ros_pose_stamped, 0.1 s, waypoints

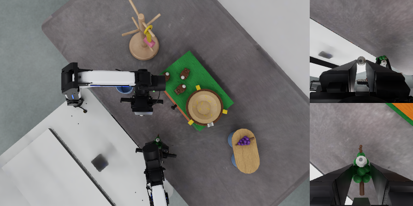R 157 -107 78, 38 31 -87, 64 -77 1, 32. L 190 34 141, -43 -42 -80, 72 -69 -2, 16. Camera 176 -70 1286, 7 9 -99, 75 -66 0
right_pose: {position: {x: 0.1575, y: -0.1074, z: 0.0776}, orientation: {x: -0.908, y: -0.332, z: -0.242, w: 0.084}}
right_gripper: {position: 0.0323}
left_pose: {position: {x: 0.1905, y: 0.0343, z: 0.1413}, orientation: {x: 0.872, y: 0.375, z: -0.294, w: 0.115}}
left_gripper: {position: 0.0161}

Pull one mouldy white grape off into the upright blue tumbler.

right_pose: {position: {x: 0.1574, y: -0.1078, z: 0.0771}, orientation: {x: -0.909, y: -0.327, z: -0.242, w: 0.086}}
right_gripper: {position: 0.0284}
left_pose: {position: {x: 0.1872, y: 0.0903, z: 0.1475}, orientation: {x: 0.871, y: 0.378, z: -0.293, w: 0.113}}
left_gripper: {position: 0.0112}
